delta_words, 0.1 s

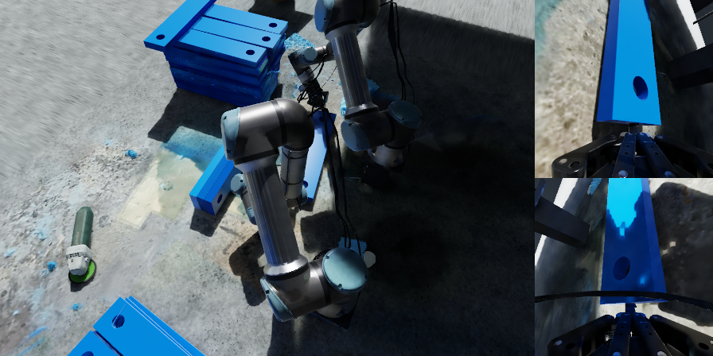R 289 1174 1191, 50 65 -58, -67 71 23, 0. L 125 1174 679, 74 65 18, 67 -71 -20, 0. Camera 1212, 0 83 55, 100 0 0

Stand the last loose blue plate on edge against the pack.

R left 3 up 2 near 8 tipnear 1 close 1 L up 5 away 6 tipaway 1 close 1
